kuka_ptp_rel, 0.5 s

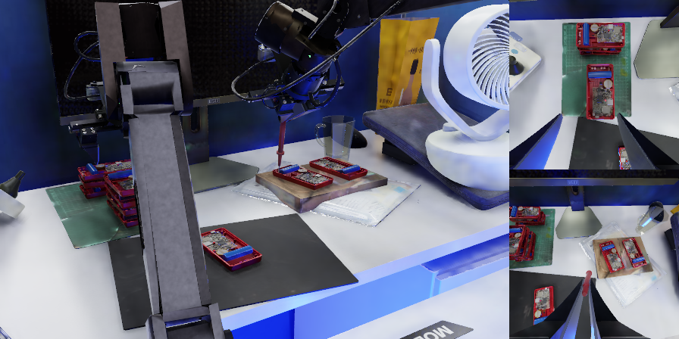R joints 43 108 99 -51 32 41, 405 -60 196, 65 -12 -75, -14 -99 4, 9. L joints -13 129 124 -58 -6 -11, 533 196 135, 45 1 -90, -2 -100 -2, 80. Camera -327 438 427, 81 -48 -35, -51 -86 -1

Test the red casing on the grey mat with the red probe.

R: PTP_REL {A1 -15.77, A2 0.35, A3 2.42, A4 5.20, A5 0.50, A6 -5.91}
R: GRIP(0.0)
L: PTP_REL {A1 -9.79, A2 -21.55, A3 -37.39, A4 17.46, A5 -6.16, A6 -9.97}
L: GRIP(80.3)
